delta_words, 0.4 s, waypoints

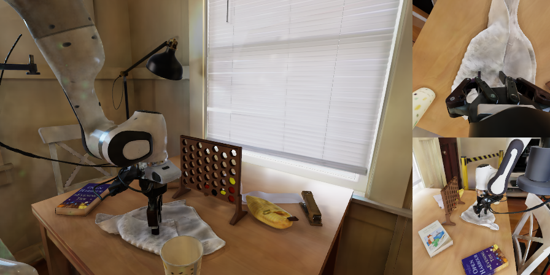R -146 426 604, 1 100 0, -8 0 100, 55. Camera 446, 0 24 97, 100 -1 0

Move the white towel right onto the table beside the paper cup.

R near 1 tipaway 0 close 52
